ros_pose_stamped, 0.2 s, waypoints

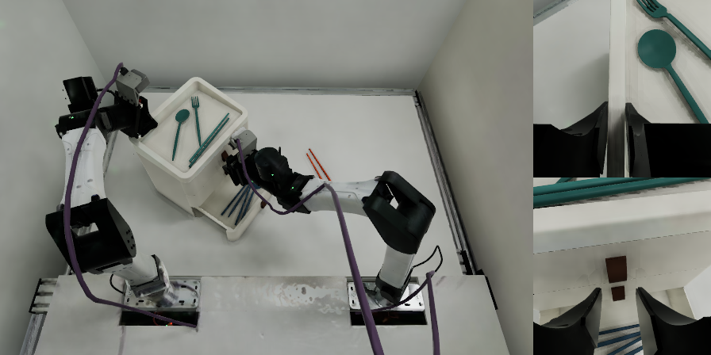R 320 123 176, 65 71 -27, 74 -67 0, 33. L 392 335 267, 71 -48 -51, -55 -83 1, 16. Camera -182 37 964, 50 -1 -87, 0 -100 2
right_pose: {position: {x: 0.3195, y: 0.1230, z: 0.1764}, orientation: {x: -0.727, y: -0.323, z: -0.555, w: 0.244}}
right_gripper: {position: 0.0331}
left_pose: {position: {x: 0.3923, y: 0.3347, z: 0.2671}, orientation: {x: 0.834, y: -0.248, z: 0.471, w: 0.149}}
left_gripper: {position: 0.0159}

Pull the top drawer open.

right_pose: {position: {x: 0.3302, y: 0.1395, z: 0.1830}, orientation: {x: -0.724, y: -0.319, z: -0.560, w: 0.245}}
right_gripper: {position: 0.0339}
left_pose: {position: {x: 0.3924, y: 0.3348, z: 0.2672}, orientation: {x: 0.836, y: -0.245, z: 0.469, w: 0.147}}
left_gripper: {position: 0.0000}
